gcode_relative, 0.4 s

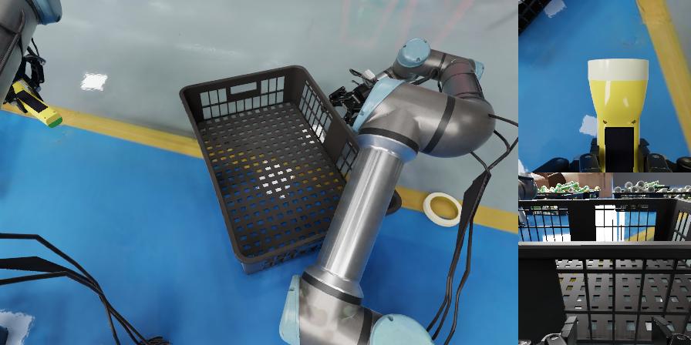R 688 -310 67, -27 87 -41, 96 29 -1, 72. L 561 462 283, 0 1 -100, 76 -65 -1, 35. Camera -45 9 794, 59 -8 -81, -9 -100 3

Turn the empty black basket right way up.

T1 G91 G1 X1.6 Y-6.4 Z82.1 A-10.9 B-3.4 C0.3 S87.4
T2 G91 G1 X0.0 Y0.0 Z0.0 A0.0 B0.0 C0.0 S0.2
